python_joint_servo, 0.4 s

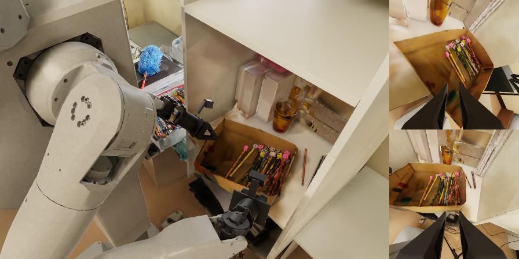R joints 46 2 -34 134 2 -22 44, 287 -379 342, 85 18 -50, 25 -96 9, 26. L joints 14 31 -61 -122 78 23 -44, 379 -123 322, 49 -62 -60, -40 -78 48, 23. Camera -124 -527 1053, 48 48 -73, 70 -71 0
right.servo_j([0.799, 0.027, -0.597, 2.337, 0.031, -0.390, 0.769])
right.gripper.move(0.026)
left.servo_j([0.244, 0.546, -1.072, -2.124, 1.363, 0.408, -0.770])
left.gripper.move(0.023)

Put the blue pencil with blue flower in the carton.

right.gripper.move(0.027)
left.servo_j([0.261, 0.709, -1.129, -2.209, 1.289, 0.499, -0.632])
left.gripper.move(0.024)
